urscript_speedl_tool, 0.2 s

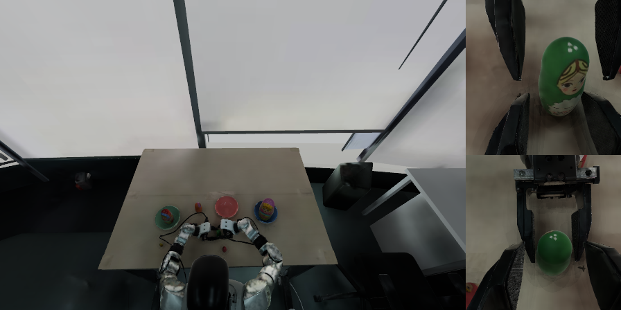R -53 1028 339, -82 57 -1, 0 2 100, 49. L -65 1058 340, 91 40 2, 3 -1 -100, 42. Camera 1077, 1 76 65, 100 -2 0

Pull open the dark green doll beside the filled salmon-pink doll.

speedl(in_tool([-0.001, -0.001, 0.002, 0.00, 0.00, 0.00]), a=5) # right
rq_move(102) # right
speedl(in_tool([0.001, 0.001, 0.003, 0.00, 0.00, 0.00]), a=5) # left
rq_move(122) # left
